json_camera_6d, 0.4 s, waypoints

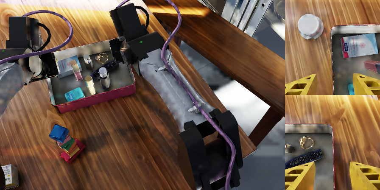R -44 -135 825, -19 -20 96, 96 -25 13, 38. L -278 -75 806, -14 -6 99, 96 -25 12, 39. Camera 802, 0 -44 -90
{"right": {"position": [-0.044, -0.135, 0.825], "rotation": [-0.217, -0.948, -0.235, 0.958, -0.252, 0.134], "gripper": 0.038}, "left": {"position": [-0.278, -0.075, 0.806], "rotation": [-0.235, -0.968, -0.090, 0.961, -0.245, 0.124], "gripper": 0.039}}

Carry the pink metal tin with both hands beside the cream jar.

{"right": {"position": [-0.040, -0.134, 0.809], "rotation": [-0.226, -0.949, -0.219, 0.957, -0.258, 0.132], "gripper": 0.039}, "left": {"position": [-0.279, -0.083, 0.786], "rotation": [-0.237, -0.964, -0.123, 0.959, -0.252, 0.132], "gripper": 0.039}}
